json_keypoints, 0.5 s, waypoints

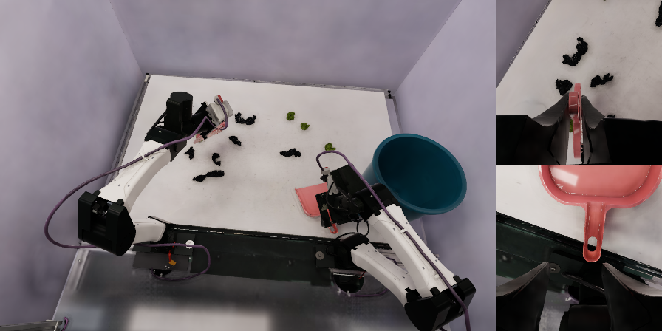R 99 -237 108, 20 14 -97, 33 -94 -7, 54. L 366 152 232, 67 -60 -43, -74 -56 -38, 9. Camera -161 19 947, 46 3 -89, 8 -100 1
{"right": {"points": [74.9, -253.9, 224.7, 86.5, -202.1, 110.9, 111.3, -271.7, 105.8]}, "left": {"points": [285.7, 224.0, 283.1, 355.9, 143.6, 226.4, 377.0, 159.5, 237.1]}}

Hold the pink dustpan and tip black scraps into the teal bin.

{"right": {"points": [69.7, -261.1, 222.0, 80.0, -217.7, 104.7, 101.8, -288.2, 103.7]}, "left": {"points": [299.5, 254.4, 312.5, 371.5, 165.4, 275.1, 387.3, 180.1, 276.5]}}
